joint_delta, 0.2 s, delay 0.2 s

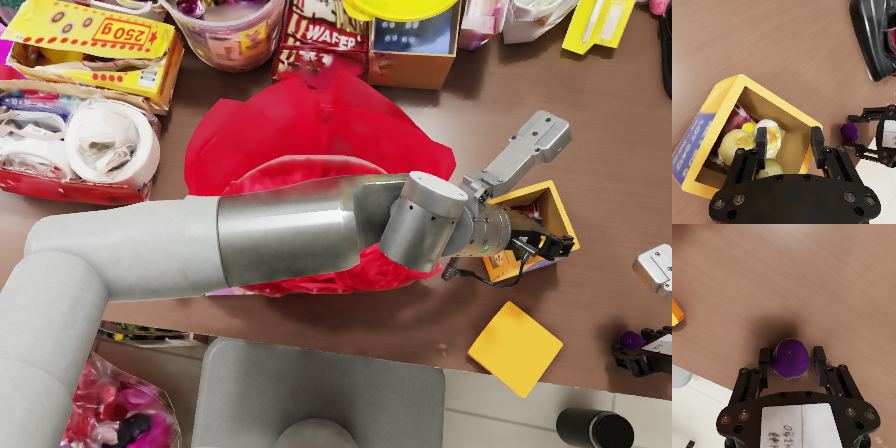R joints 88 102 -125 -119 56 45 11, 238 -391 17, 18 11 -98, 53 -85 0, 40. L joints -50 5 80 -88 -107 28 39, 351 -244 93, 21 -69 -69, -53 -67 51, 39. Camera 149 8 865, 23 0 -97, 12 -99 2

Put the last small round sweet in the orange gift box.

R482501514500504496496491 L500500502500500500501499
